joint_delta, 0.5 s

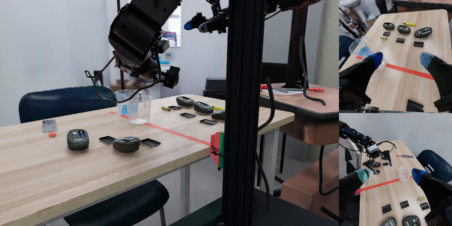R joints 23 82 -41 104 52 44 10, 275 -110 324, 32 90 -29, 95 -31 9, 91. L joints -14 -38 43 89 -12 -35 -6, 275 12 170, 34 -86 -38, -94 -29 -19, 80. Camera -405 620 289, 71 -66 -24, -68 -73 0

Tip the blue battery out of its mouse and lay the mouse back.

L562398491487435570461499
